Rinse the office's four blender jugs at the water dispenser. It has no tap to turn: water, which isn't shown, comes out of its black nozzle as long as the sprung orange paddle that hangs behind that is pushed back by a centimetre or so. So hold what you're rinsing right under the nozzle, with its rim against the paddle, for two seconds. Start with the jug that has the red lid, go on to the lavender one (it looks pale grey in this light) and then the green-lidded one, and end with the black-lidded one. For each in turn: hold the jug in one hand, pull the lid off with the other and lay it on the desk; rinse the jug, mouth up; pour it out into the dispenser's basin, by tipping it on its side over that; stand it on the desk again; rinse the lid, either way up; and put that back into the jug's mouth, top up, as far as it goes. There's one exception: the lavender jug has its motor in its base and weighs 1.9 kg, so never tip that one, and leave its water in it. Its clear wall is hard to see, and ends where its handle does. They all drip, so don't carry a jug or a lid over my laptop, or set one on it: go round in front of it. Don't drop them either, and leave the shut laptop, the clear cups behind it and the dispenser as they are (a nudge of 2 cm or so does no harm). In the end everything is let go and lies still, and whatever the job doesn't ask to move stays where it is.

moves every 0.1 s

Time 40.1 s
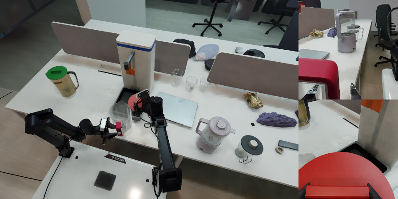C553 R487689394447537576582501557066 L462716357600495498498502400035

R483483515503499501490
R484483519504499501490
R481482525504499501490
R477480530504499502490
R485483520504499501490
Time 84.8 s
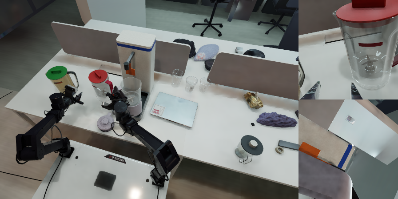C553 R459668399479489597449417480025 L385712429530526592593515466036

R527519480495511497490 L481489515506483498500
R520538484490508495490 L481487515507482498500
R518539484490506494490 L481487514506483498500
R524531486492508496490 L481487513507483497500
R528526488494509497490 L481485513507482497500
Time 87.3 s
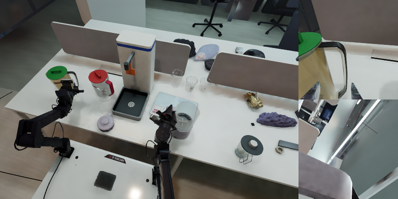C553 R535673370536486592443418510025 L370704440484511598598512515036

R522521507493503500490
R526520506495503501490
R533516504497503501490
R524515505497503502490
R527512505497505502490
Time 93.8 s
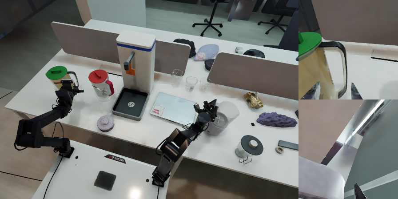C553 R605695396561488578457412520039 L370705440484511598598512515036

R492523509505486529500
R492523508505486529500
R492522506505487528500
R492522504505487527500
R485523494501490521500
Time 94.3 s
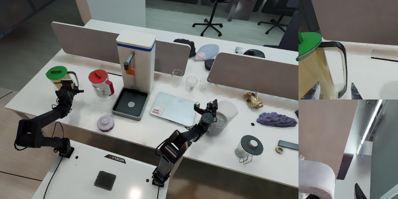C553 R603695395553492585480402503039 L370705440484511598598512515036

R479523484498493516500
R476523476496495512500
R477523474496496511500
R481521481497496510500
R483520486497496510500
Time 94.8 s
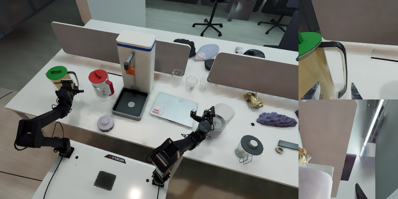C553 R596696383551494586484401503040 L370705440484511598598512515036

R484520487497497510500
R485519487497497510500
R487519491498497510500
R487519495498496510500
R486519498498494509500
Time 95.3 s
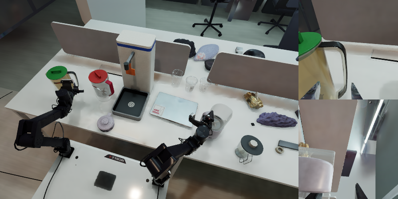C553 R593696375553494584484401503040 L370705440484511598598512515036

R486519500497494509500
R485518501497493509500
R484519503497492510500
R483520503498492510500
R486536508494491515500
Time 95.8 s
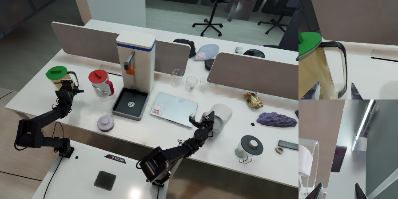C553 R592689371554486583476403499040 L370705440484511598598512515036

R488543510492491518500
R489543512492491518500
R489543512492491518500
R489543513493491518500
R489543513493491518500
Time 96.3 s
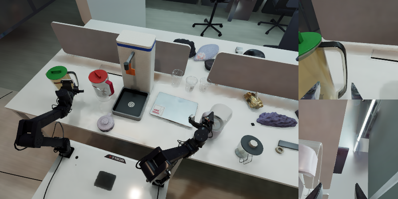C553 R591692371553489584480402499040 L370705440484511598598512515036

R492537509493493515500
R495527505494496511500
R497520503496498508500
R497515503497498506500
R499507501498500503500
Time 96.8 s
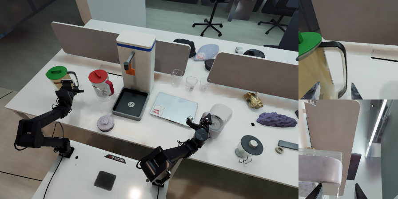C553 R590699373550498587491400503040 L370705440484511598598512515036

R499504501
R499502501
hold
hold
R491500488
R484501475
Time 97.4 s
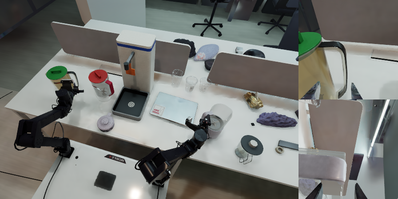C553 R587700371549500587492400504040 L370705440484511598598512515036

R473505482499497504540
R470509494497497509540
R471512501497497511536
R472515503496498512517
R471515504496498513506
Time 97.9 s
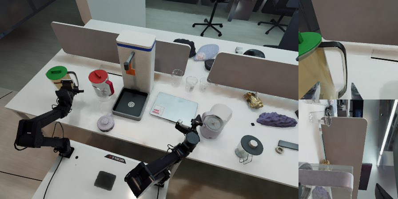C553 R571703369541509591504400508087 L370705440484511598598512515036

R469515505496497513500
R480512503497499509500
R480512503496500510500
R475511504496499511500
R469512506496497513500
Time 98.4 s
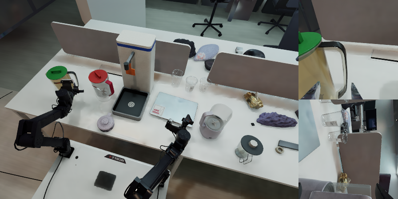C553 R556708372531521593519403515087 L370705440484511598598512515036

R482507503498500509500
R482506503497500509500
R477506505497499510500
R469509507496497512500
R468509506496497513500
